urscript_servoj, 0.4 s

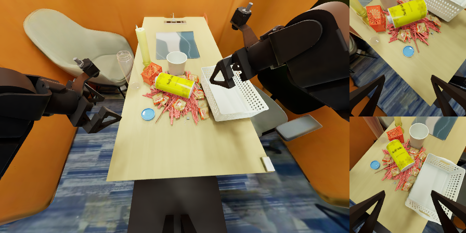R joints -60 45 56 -133 -61 -41 85, 496 -135 226, 47 33 -82, 57 -82 0, 99. L joints 12 -51 -8 136 65 1 -86, 417 216 166, 40 -41 -82, -71 -70 1, 99. Torso joints 120. Base. Camera 221 24 443, 51 -2 -86, -2 -100 1
servoj([-1.0517, 0.7864, 0.9860, -2.3192, -1.0694, -0.7198, 1.4850]) # right
rq_move(3) # right
servoj([0.2116, -0.8972, -0.1480, 2.3713, 1.1430, 0.0143, -1.4928]) # left
rq_move(2) # left
set_torso([0.120])
set_base([0.000, 0.000, 0.0000])

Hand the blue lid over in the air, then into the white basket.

set_base([0.019, -0.004, 0.0083])
